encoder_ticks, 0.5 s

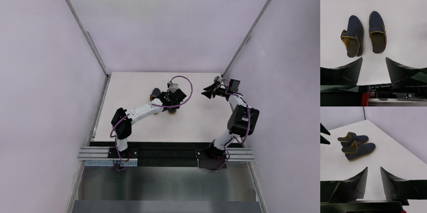R joints -18 100 68 -12 -73 -41, 422 -279 182, 49 85 -20, 86 -50 -2, 40. L joints -56 105 94 -45 -35 -38, 314 -17 185, 72 -6 -69, -12 -99 -3, 76. Camera -156 48 946, 50 0 -87, 1 -100 0
1848,3185,2822,1915,1218,1576,40,1410,3244,3116,1540,1652,1618,76

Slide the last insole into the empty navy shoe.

1848,3185,2822,1915,1218,1576,40,1406,3241,3115,1545,1641,1618,76
